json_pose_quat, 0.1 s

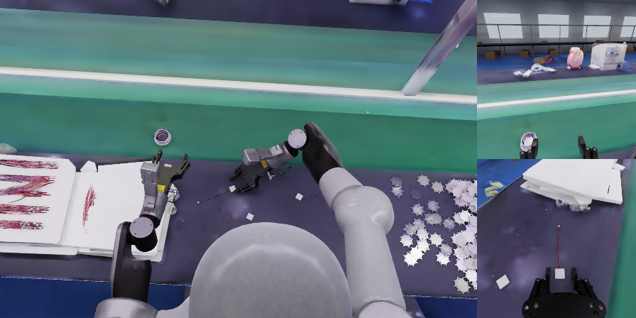R 437 36 33, -34 75 -56, 91 41 0, 35. L 467 225 165, 96 -15 -25, -15 -99 1, 69. Camera 40 32 1173, 39 0 -92, 3 -100 1
{"right": {"position": [0.437, 0.036, 0.033], "rotation": [0.393, -0.479, -0.743, -0.251], "gripper": 0.035}, "left": {"position": [0.467, 0.225, 0.165], "rotation": [0.049, 0.790, -0.059, 0.608], "gripper": 0.069}}

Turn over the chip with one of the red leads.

{"right": {"position": [0.433, 0.040, 0.025], "rotation": [0.395, -0.477, -0.745, -0.249], "gripper": 0.034}}
